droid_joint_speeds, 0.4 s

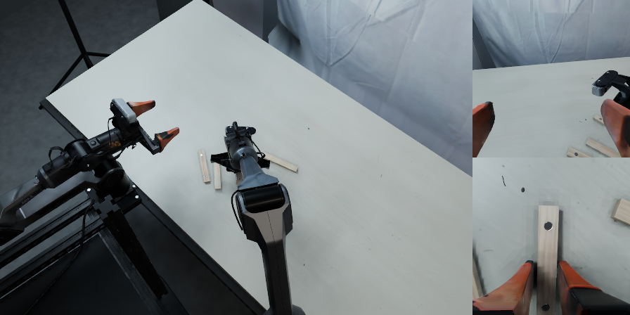R joints 56 130 -93 -6 45 24, 291 90 14, 20 13 -97, 58 -81 1, 17. L joints -2 1 0 0 14 0, 181 272 202, 98 -14 -17, -15 -99 -2, 100. Camera -161 -305 1074, 38 35 -86, 68 -73 0

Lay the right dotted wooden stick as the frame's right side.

[-0.33, -0.42, 0.41, -0.24, -0.29, 0.40, 0.96, 0.00, 0.00, 0.00, 0.00, 0.00, 0.00, 0.00]
